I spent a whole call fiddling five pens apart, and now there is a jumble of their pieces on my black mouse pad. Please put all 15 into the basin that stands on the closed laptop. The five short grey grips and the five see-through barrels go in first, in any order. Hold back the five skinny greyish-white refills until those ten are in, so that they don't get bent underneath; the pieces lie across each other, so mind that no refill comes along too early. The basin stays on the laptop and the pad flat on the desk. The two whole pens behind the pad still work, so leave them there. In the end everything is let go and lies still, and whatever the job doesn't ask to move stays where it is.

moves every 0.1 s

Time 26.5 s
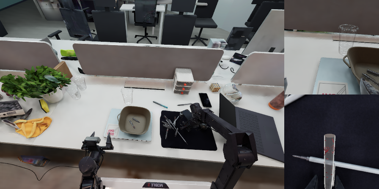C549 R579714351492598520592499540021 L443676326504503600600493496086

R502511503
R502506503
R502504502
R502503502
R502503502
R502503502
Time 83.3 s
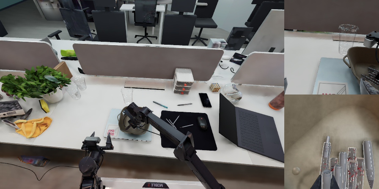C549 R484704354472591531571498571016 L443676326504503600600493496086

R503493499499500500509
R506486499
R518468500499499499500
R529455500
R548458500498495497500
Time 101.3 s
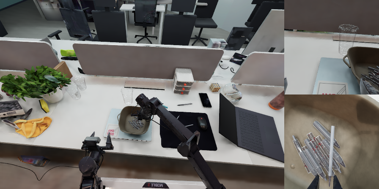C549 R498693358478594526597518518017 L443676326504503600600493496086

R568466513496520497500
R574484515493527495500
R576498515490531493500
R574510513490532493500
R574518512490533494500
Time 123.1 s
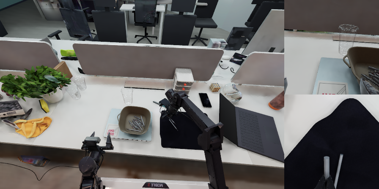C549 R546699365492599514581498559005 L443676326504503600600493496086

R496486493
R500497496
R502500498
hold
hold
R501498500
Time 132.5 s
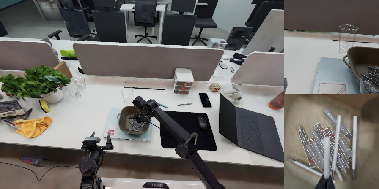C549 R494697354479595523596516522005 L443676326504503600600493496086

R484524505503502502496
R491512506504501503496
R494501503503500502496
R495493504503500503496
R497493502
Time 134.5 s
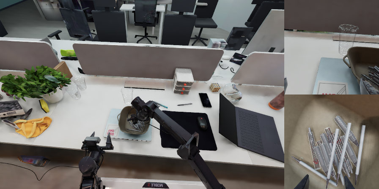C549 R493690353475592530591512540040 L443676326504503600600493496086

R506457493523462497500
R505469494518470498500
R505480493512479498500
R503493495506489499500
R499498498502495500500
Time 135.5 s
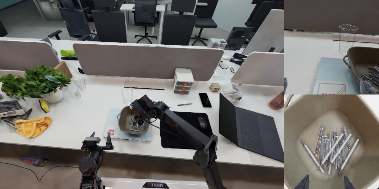C549 R496678350465586538571498570040 L443676326504503600600493496086

R499503500
hold
hold
hold
hold
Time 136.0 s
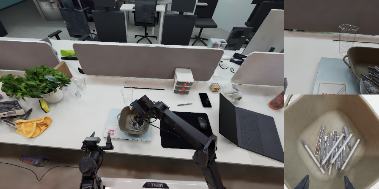C549 R496678350465586537571499570040 L443676326504503600600493496086

hold
hold
hold
hold
hold
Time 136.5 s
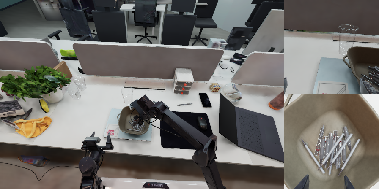C549 R496679350465586537571499570040 L443676326504503600600493496086

hold
hold
hold
hold
hold
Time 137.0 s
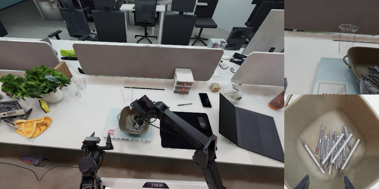C549 R496679350465586537571499570040 L443676326504503600600493496086

done
